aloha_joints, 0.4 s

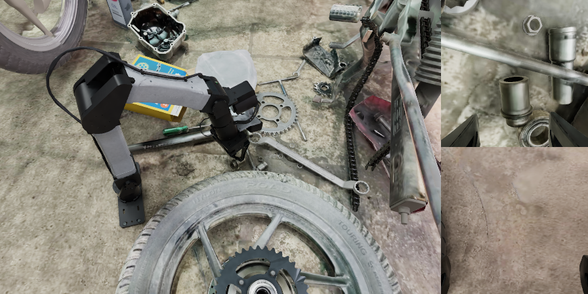R joints -14 76 99 -83 -6 -11, 273 -449 309, 49 -2 -87, -3 -100 1, 98. L joints 11 94 61 -45 13 -10, 329 428 62, 25 -17 -95, 31 -92 25, 54. Camera 184 6 779, 12 53 -84, 97 -24 -1
[0.194, 1.637, 1.067, -0.779, 0.220, -0.176, 0.55, -0.242, 1.326, 1.724, -1.457, -0.099, -0.191, 1.00]

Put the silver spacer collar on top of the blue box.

[0.180, 1.698, 1.019, -0.679, 0.223, -0.156, 0.50, -0.242, 1.326, 1.724, -1.457, -0.099, -0.191, 1.00]
